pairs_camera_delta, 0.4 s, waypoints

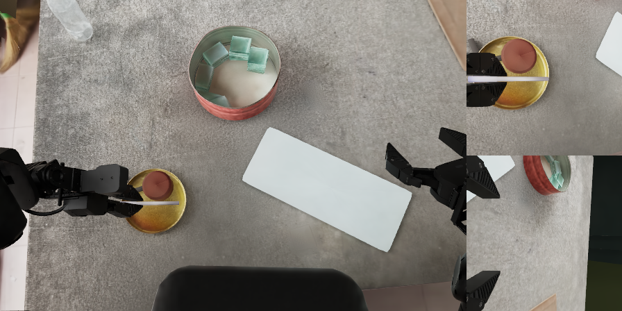R 358 -40 722, -21 -58 78, 96 -27 5, 108. L -220 106 793, 36 23 90, 2 97 -26, 9. Camera 854, -3 -26 -96

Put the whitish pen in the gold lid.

L: position x=-3 y=+2 z=+7 rotation rx=-0.1 ry=-0.9 rz=-0.1 grip=-9
